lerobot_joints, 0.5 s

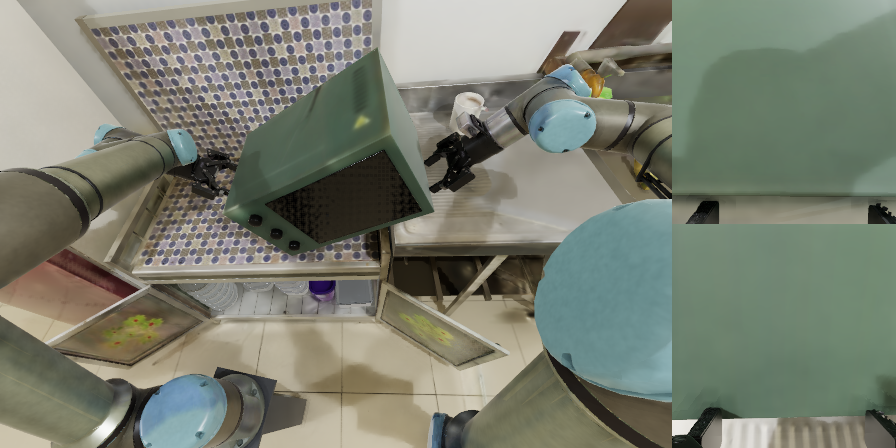R joints 81 -71 90 -94 -51 67, 590 -92 227, -9 67 -74, 99 15 2, 88. L joints 111 -72 99 -99 -146 -66, 518 418 224, 13 -84 -53, -99 -15 -1, 88. Camera 71 1 752, 54 19 -82, 19 -98 -9
{"right_j1.pos": 80.9, "right_j2.pos": -71.5, "right_j3.pos": 90.2, "right_j4.pos": -94.2, "right_j5.pos": -50.6, "right_j6.pos": 67.3, "right_grip.pos": 100, "left_j1.pos": 111.5, "left_j2.pos": -72.3, "left_j3.pos": 99.4, "left_j4.pos": -98.7, "left_j5.pos": -146.0, "left_j6.pos": -66.0, "left_grip.pos": 100}

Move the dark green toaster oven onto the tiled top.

{"right_j1.pos": 80.9, "right_j2.pos": -71.3, "right_j3.pos": 90.5, "right_j4.pos": -94.5, "right_j5.pos": -50.6, "right_j6.pos": 67.3, "right_grip.pos": 100, "left_j1.pos": 111.7, "left_j2.pos": -72.3, "left_j3.pos": 99.2, "left_j4.pos": -98.2, "left_j5.pos": -145.9, "left_j6.pos": -65.7, "left_grip.pos": 100}
